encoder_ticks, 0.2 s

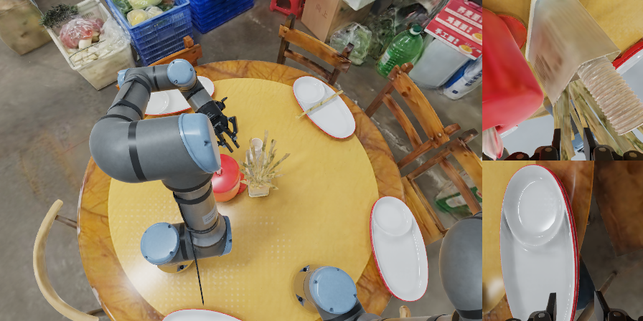R joints -140 -107 -99 -91 103 -67, 235 -642 138, -10 48 -87, 20 -85 -49, 40. L joints -67 -105 -105 -122 62 17, 366 126 192, -53 -73 -42, 56 -68 47, 25. Camera -51 -5 1074, 39 10 -92, 24 -97 0
456,832,927,1012,3221,1290,40,1287,853,853,661,2757,2245,25

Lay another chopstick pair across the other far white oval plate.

456,832,927,1012,3221,1290,40,1301,864,843,622,2764,2234,24
